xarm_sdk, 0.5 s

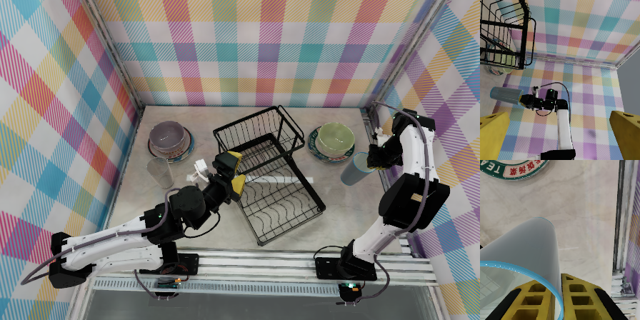R 320 -412 178, 4 5 -100, -13 -99 -5, 4. L 187 62 378, 79 -61 -3, 11 10 99, 93. Camera -148 49 962, 53 2 -85, 3 -100 -1
right.set_servo_cartesian([320.2, -411.9, 177.5, -177.0, -2.2, -7.8])
right.set_gripper_position(38)
left.set_servo_cartesian([187.2, 61.8, 377.5, 91.5, 8.0, 52.8])
left.set_gripper_position(849)

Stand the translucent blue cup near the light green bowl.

right.set_servo_cartesian([304.1, -402.7, 182.0, -176.7, 1.6, -9.5])
right.set_gripper_position(0)
left.set_servo_cartesian([187.9, 58.8, 357.7, 94.2, 4.3, 53.0])
